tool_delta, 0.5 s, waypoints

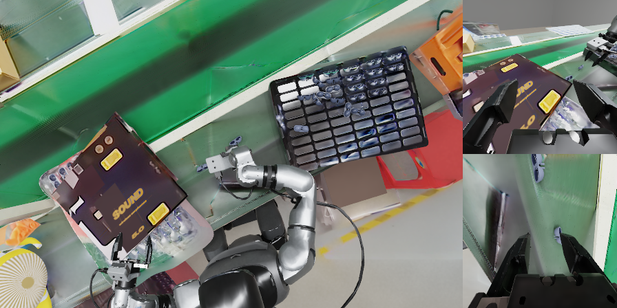R -28 948 -2, -19 98 0, -30 -6 95, 44. L -307 829 -238, 8 24 97, 100 -4 -7, 80. Camera 1032, -3 100 1, 100 3 0

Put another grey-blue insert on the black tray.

R567495522501501489501 L500500500
